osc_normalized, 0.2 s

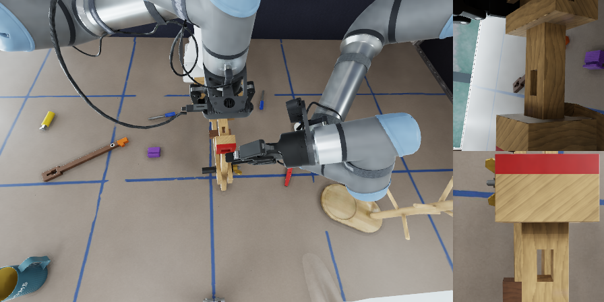R 504 29 293, -12 -1 -99, 5 -100 0, 67. L 640 51 291, -7 -89 -46, -14 46 -88, 34. Camera 807 5 703, -41 7 -91, 6 100 5

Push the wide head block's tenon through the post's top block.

[0.000, 0.000, 0.000, 0.000, 0.000, 0.000, 0.38, -0.006, -0.005, -0.002, 0.000, 0.000, 0.000, 0.23]
